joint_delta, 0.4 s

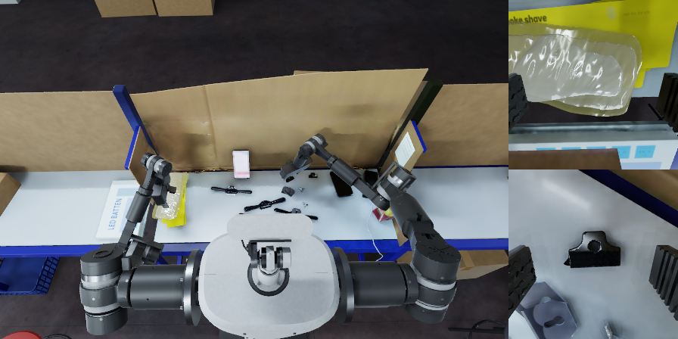R joints -34 80 31 -61 46 77 13, 629 -151 49, 23 12 -97, 47 -88 0, 70. L joints 49 79 -65 -91 -29 124 60, 474 426 114, -2 1 -100, -100 1 2, 80. Camera -171 21 1281, 56 1 -83, -1 -100 -2

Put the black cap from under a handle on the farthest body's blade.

R498504499509496491492494
